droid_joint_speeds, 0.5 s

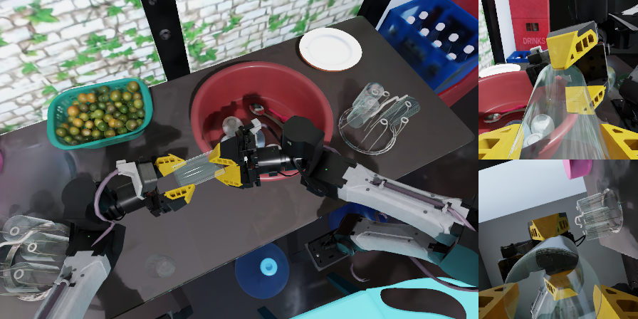R joints 29 65 42 14 -41 98, 257 -43 289, 34 93 -12, -28 -2 -96, 53. L joints -23 82 46 35 67 -1, 267 29 288, 0 -100 -1, -100 0 2, 54. Camera 41 4 808, 37 -17 -91, -41 -91 0

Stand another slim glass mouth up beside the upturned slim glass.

[0.00, 0.01, 0.01, 0.00, -0.01, 0.01, 0.17, 0.00, 0.00, -0.01, 0.01, 0.00, 0.00, 0.51]
